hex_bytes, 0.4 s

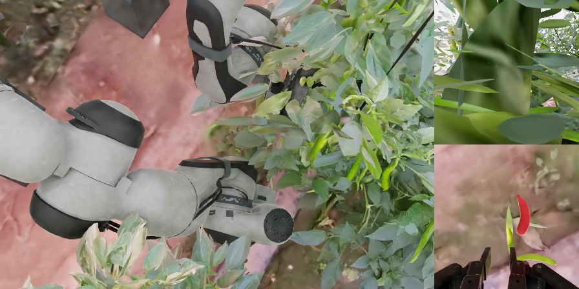R 38 1415 131, -24 96 12, 83 14 54, 28. L 294 941 254, 84 -11 -53, -45 41 -79, 9. Camera 1431, 0 97 23, 100 0 0

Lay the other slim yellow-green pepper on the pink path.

7F28178208007F17D1B14800800800800800800FF5
